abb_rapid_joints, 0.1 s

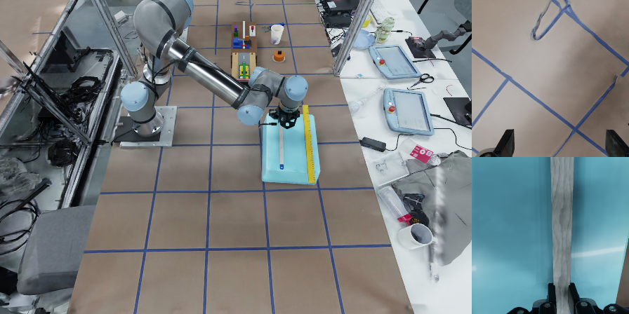R joints 65 -65 90 -110 -73 -291, 638 -431 121, 2 31 -95, -100 8 1, 15. L joints -40 -81 -106 -82 89 12, 374 613 285, 0 0 -100, 62 -78 0, 87. Camera 434 -1117 997, 0 49 -87, 100 -1 -1
T_ROB_R: MoveAbsJ [65.5,-65.0,90.5,-110.1,-73.3,-291.2], vmax, fine, tool0;
T_ROB_R: g_MoveTo 15.1;
T_ROB_L: MoveAbsJ [-39.8,-81.2,-105.6,-82.3,89.4,12.1], vmax, fine, tool0;
T_ROB_L: g_MoveTo 87.1;

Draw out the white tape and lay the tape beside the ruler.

T_ROB_R: MoveAbsJ [65.4,-65.1,90.7,-110.4,-73.2,-291.2], vmax, fine, tool0;
T_ROB_R: g_MoveTo 4.3;
T_ROB_L: g_MoveTo 87.6;
